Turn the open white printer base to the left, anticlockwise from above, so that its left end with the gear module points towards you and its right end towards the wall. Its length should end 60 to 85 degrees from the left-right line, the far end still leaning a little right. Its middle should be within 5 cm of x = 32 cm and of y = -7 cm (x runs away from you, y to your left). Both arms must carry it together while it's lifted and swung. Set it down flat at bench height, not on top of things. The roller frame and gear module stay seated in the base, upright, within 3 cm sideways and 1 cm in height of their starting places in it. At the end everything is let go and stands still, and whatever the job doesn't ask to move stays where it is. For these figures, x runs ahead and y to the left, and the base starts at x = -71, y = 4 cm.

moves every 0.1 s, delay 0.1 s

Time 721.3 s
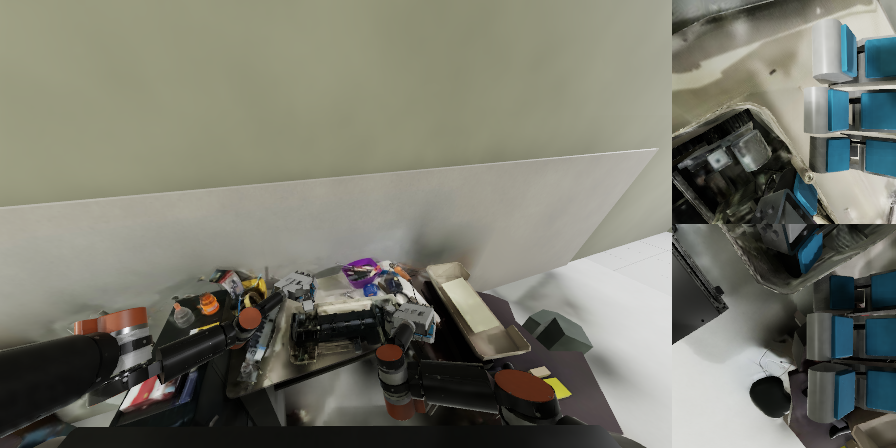C531 R568675349509592463406495466000e594617288 L474670379504598479490521597000e391610296 E500530

R500474501 L501474497
R500469500500499500500e509488515 L501469496500499499500
R500465501500496500500e511486516 L499466490500497499500
R500462502501495500500 L497464484500495499500
R499465503501494500500 L496466478500494499500
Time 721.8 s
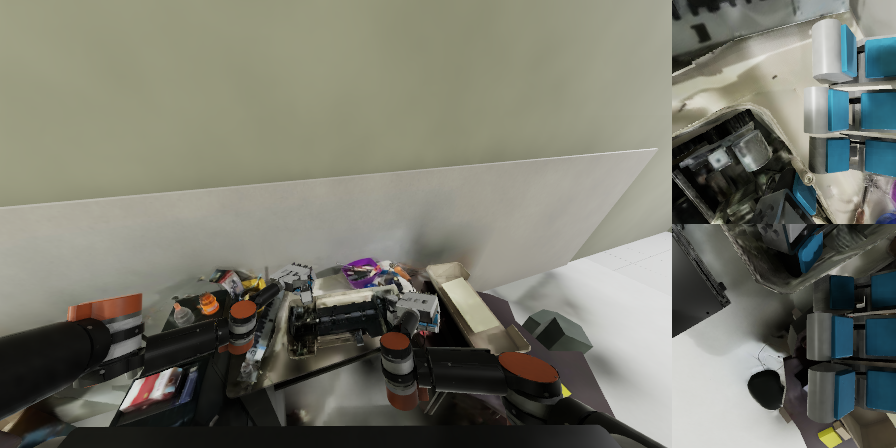C531 R568659349511592463408496461000e598612293 L473654375506598479485522597000e385605300 E500530

R499469503500492500500 L495469474500493499500
R498472505500490501500 L494473470500491499500
R497475507501489501500 L494476468500490499500e502512493
R497479510501488500500 L494480467499489500500e509520489
R495483512500488500500 L495484466499487499500
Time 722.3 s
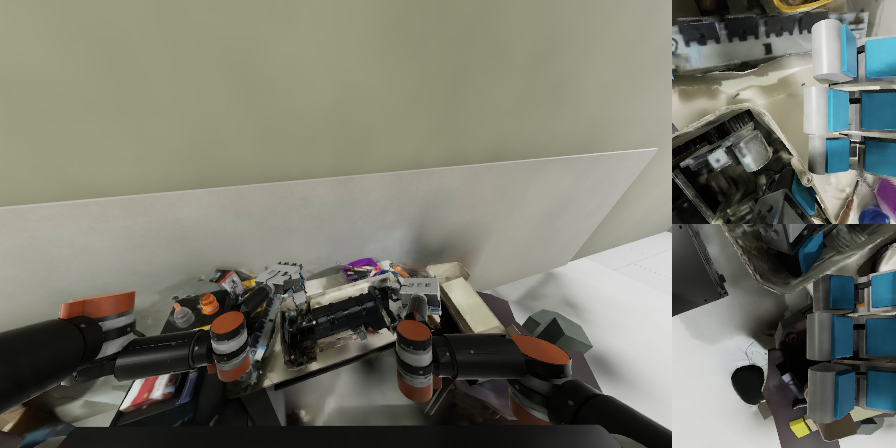C531 R567645352518592466417496444000e605608298 L468641359509598480467521592000e383605299 E500530

R494487515500488500500e511500501 L497487467500488498500
R493489517500487500500e511503499 L497490469500488499500
R491495518500487501500 L498494473500488499500e528520484
R491497520501488501500 L500498475500488499500e529520481
R490498523500488501500 L500500477499487499500
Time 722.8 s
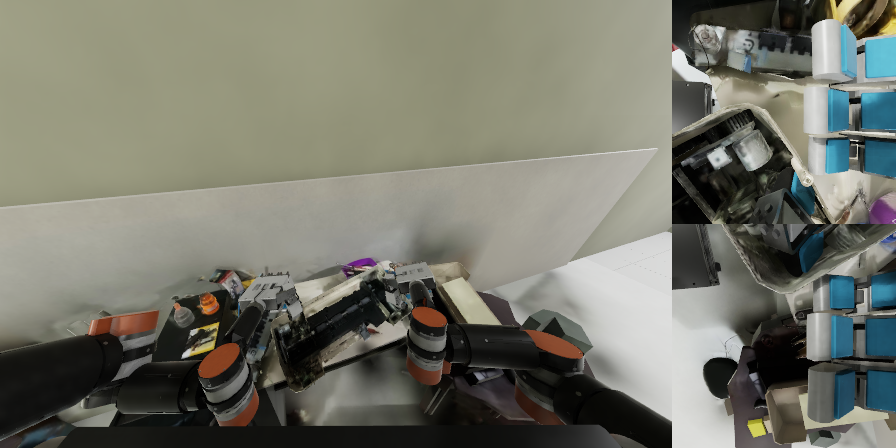C531 R563640361526592471433496426000e611606300 L465637344514598484446521581000e395614293 E500530

R489499525500487500500e506501499 L501499480499488499500
R488499528500487500500e502503498 L503499484500488499500
R486501528500488501500 L503499486500487499500
R487499527500490501500 L504499489500489499500
R488499524500491500500 L504499493500491499500
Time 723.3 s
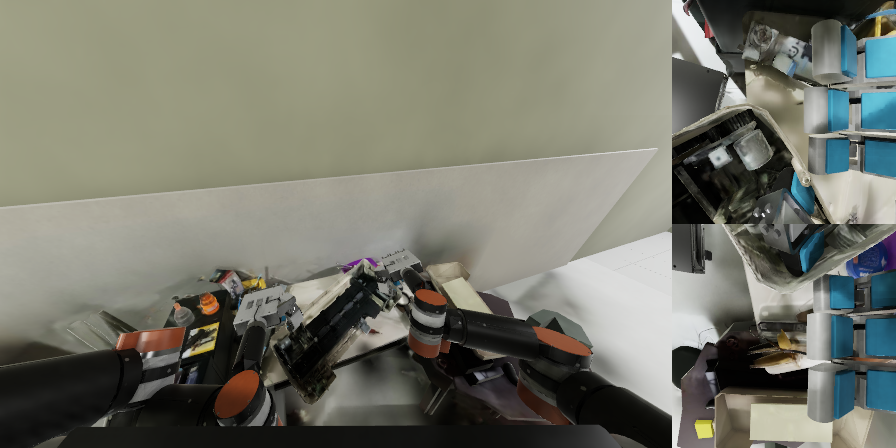C531 R556641376532592478452496412000e613605301 L465637336518598487428522566000e409617287 E500530

R491499518500493500500e494503498 L503499496500494499500
R494499512500496500500e493507496 L503499497500496499500
R495501504
hold
hold
